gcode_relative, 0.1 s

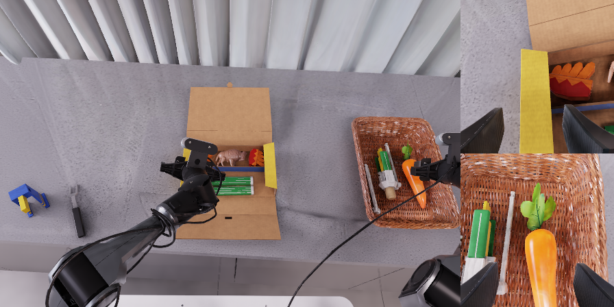R 377 -514 130, 60 -1 -80, 1 -100 2, 58. L 392 100 95, 67 23 -70, -1 -95 -32, 45. Camera -3 -10 854, 49 0 -87, 1 -100 0

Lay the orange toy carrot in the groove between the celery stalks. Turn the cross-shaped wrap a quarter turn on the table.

T1 G91 G1 X-0.3 Y-2.5 Z-0.2 A0.0 B-0.1 C0.2 S58.4
T2 G91 G1 X0.0 Y0.0 Z0.0 A0.0 B0.0 C0.0 S45.7
